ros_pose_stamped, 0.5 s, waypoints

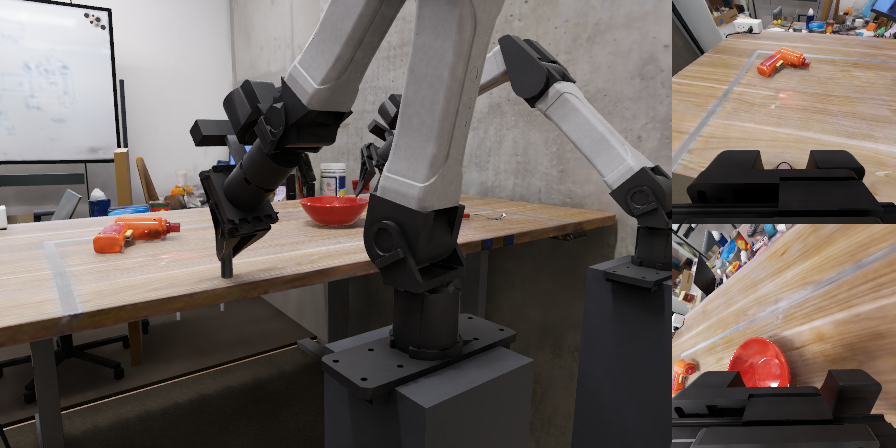R 578 -138 63, 63 29 -72, -15 -87 -48, 39. L 335 309 38, 79 14 -59, 17 -99 0, 15. Camera -309 571 202, 80 -57 -18, -58 -82 0
right_pose: {position: {x: 0.5775, y: -0.1380, z: 0.0627}, orientation: {x: -0.916, y: 0.151, z: -0.307, w: 0.210}}
right_gripper: {position: 0.0393}
left_pose: {position: {x: 0.3346, y: 0.3087, z: 0.0379}, orientation: {x: -0.890, y: -0.077, z: -0.449, w: 0.038}}
left_gripper: {position: 0.0147}

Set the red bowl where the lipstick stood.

right_pose: {position: {x: 0.5904, y: -0.1365, z: 0.0377}, orientation: {x: -0.916, y: 0.156, z: -0.308, w: 0.203}}
right_gripper: {position: 0.0405}
left_pose: {position: {x: 0.3347, y: 0.3087, z: 0.0380}, orientation: {x: -0.890, y: -0.077, z: -0.448, w: 0.038}}
left_gripper: {position: 0.0000}
